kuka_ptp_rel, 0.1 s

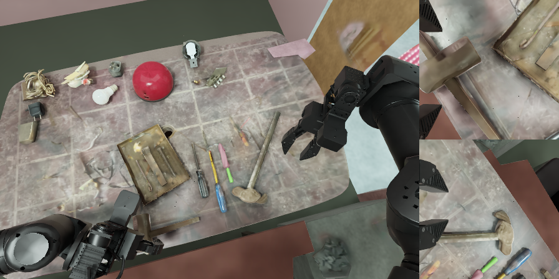R joints -95 -56 129 -37 -39 -76 94, 405 -450 119, -26 20 -95, 60 80 0, 42. L joints -94 39 -110 -122 154 35 68, 284 52 49, 1 -1 -100, -55 -83 0, 102. Camera 275 -156 774, 33 -8 -94, -24 -97 0

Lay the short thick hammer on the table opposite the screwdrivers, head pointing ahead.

R: GRIP(43.3)
L: PTP_REL {A1 0.96, A2 -0.32, A3 -0.47, A4 0.79, A5 -1.38, A6 -0.04, A7 -0.77}
L: GRIP(102.0)
